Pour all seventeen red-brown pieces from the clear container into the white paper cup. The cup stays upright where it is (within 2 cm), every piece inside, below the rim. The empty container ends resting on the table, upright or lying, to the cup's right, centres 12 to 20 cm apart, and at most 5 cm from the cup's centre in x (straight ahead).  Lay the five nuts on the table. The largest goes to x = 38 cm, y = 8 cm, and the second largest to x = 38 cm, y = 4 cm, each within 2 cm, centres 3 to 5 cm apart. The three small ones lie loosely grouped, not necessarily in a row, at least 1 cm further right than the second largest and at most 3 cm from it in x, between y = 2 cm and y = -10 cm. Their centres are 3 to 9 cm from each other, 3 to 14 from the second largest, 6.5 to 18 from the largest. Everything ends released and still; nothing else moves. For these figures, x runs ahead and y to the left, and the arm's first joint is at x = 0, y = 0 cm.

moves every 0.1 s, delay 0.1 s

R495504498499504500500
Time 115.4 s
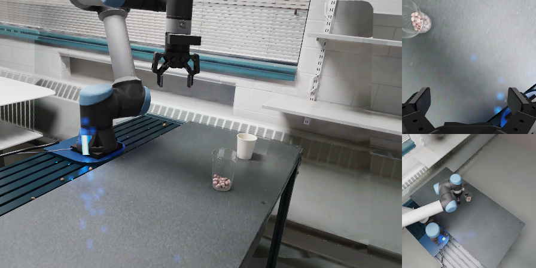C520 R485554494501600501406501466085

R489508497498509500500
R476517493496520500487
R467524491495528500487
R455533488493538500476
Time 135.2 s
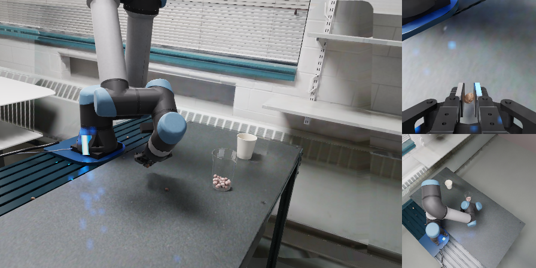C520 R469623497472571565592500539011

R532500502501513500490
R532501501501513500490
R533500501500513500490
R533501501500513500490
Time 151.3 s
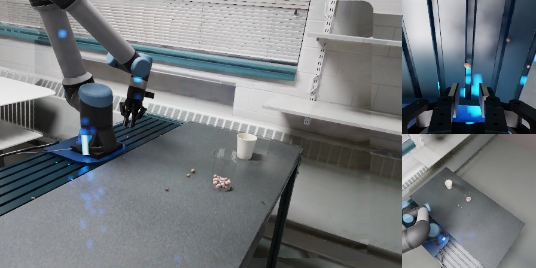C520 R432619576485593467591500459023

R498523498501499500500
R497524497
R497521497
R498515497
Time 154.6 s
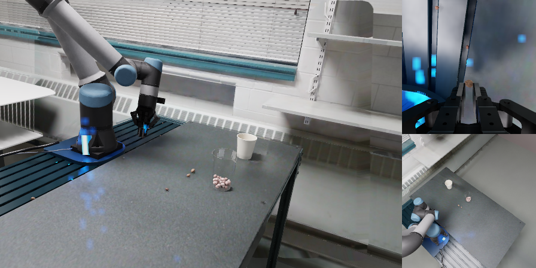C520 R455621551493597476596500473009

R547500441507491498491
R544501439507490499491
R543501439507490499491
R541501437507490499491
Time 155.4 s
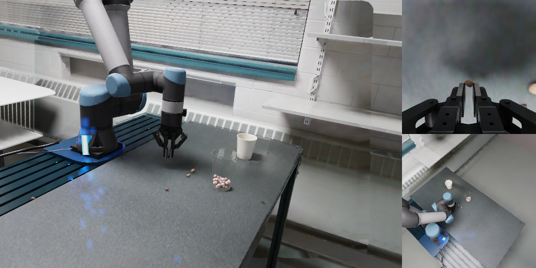C520 R485621505499600493600500496009

R528506443506492500491
R520513459504494500491
R514517469503496500491
R507518486
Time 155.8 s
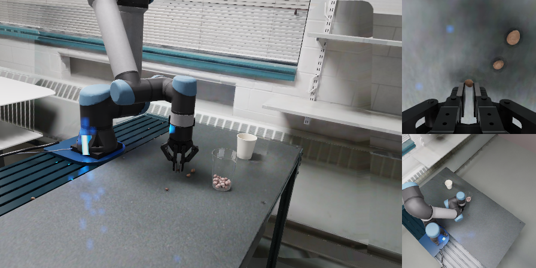C520 R493625489500600499600500505009

R504516493
R501510499
R500506500
R500502500
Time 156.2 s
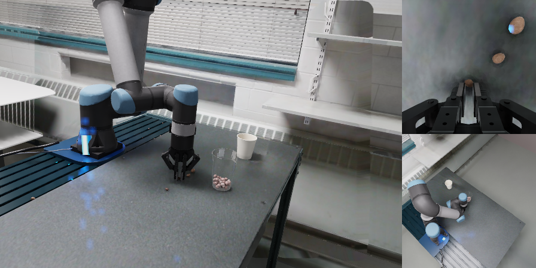C520 R494629487500600500600500505009

hold
hold
hold
hold
R501500500500500500515
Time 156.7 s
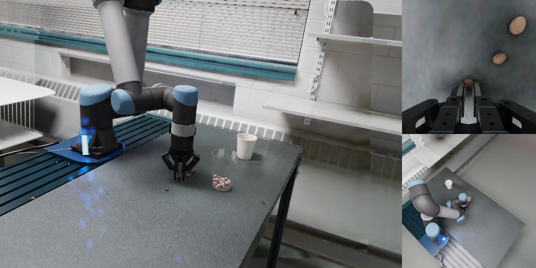C520 R494630487500600500600500505009

R501500500500500500515
R501500499500500500515
R501500499500500500505
hold
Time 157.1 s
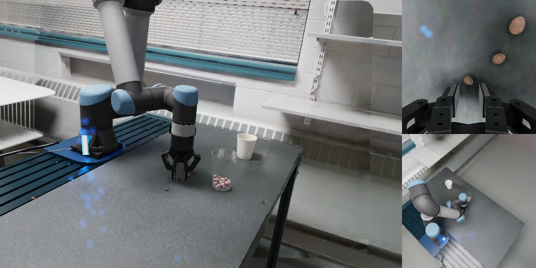C520 R494630487500600500600500505024

hold
hold
hold
R500495500
R499490501
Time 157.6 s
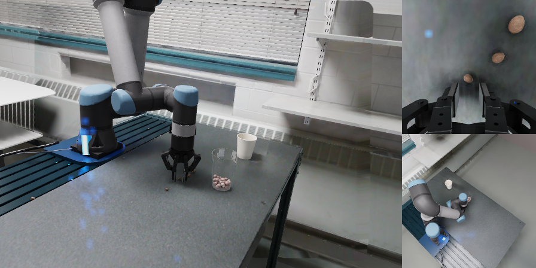C520 R494630487500600500600500505024

R494480498501498500500
R490474496501497500500
R475472488502492500500
R463476484503489500500
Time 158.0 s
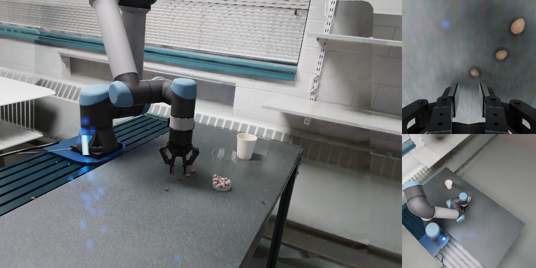C520 R491623486499600501600501508024

R446484476504484500500
R438491474505482500500
R431495472505479501500
R431496472505479502500
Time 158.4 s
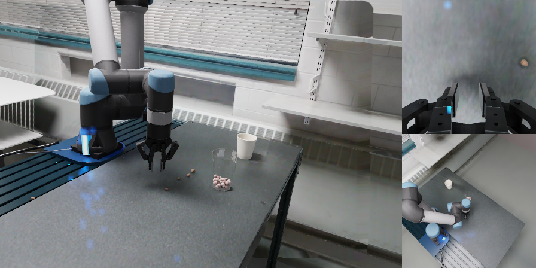C520 R472617478498600506596500528024

R430496472505479502500
R430496472505480502500
R430496472505480503500
R431495472504480504500
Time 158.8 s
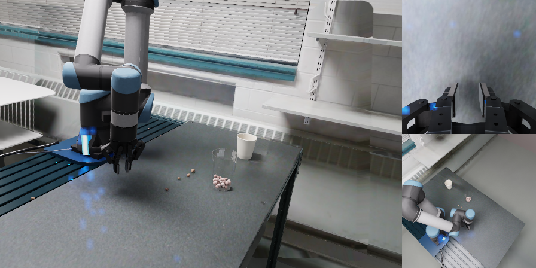C520 R447616467493599512585499552024

R430495471504480504500
R430495471504480503500
R430496471504480504500
R430496471503479504500
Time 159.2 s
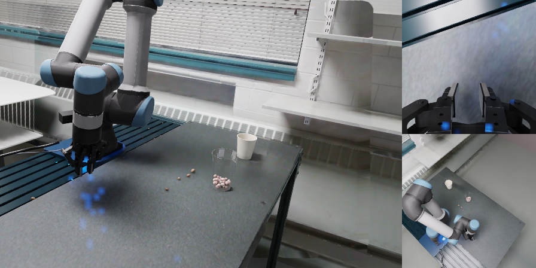C520 R419614456485598515567499574024

R434499473503481505500
R439502475502482504500
R454508483502487503500
R465511488501491502500
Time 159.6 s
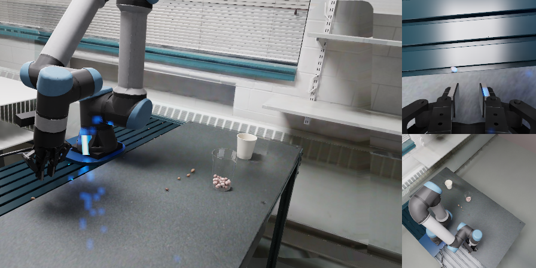C520 R399615448477596513550500587024

R482512495501496501500
R491511498
R498506501
R499503501
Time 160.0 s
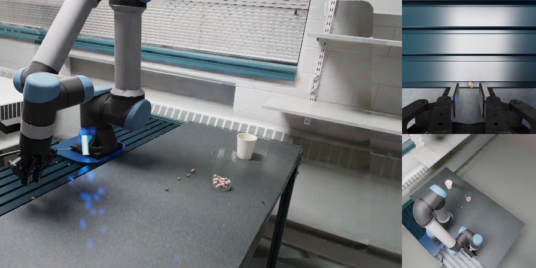C520 R392618445476596513545500589024

hold
hold
R498504502501500502500
R498508503502500504500
R498517503503500507500
